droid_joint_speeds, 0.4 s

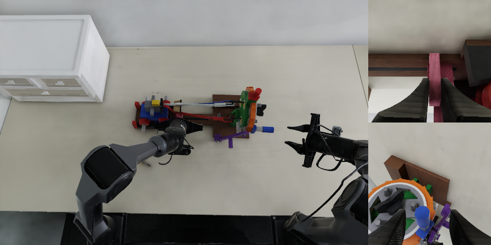R joints -36 91 -38 60 60 8, 288 -300 131, 45 59 -67, -86 10 -49, 41. L joints -44 113 -59 67 26 81, 366 66 52, 59 -2 -80, 4 100 0, 10. Camera -11 4 989, 37 5 -93, 2 -100 -4

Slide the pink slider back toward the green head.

[0.00, 0.00, 0.00, 0.00, 0.00, 0.00, 0.58, -0.04, 0.03, -0.06, -0.07, 0.04, 0.04, 0.94]
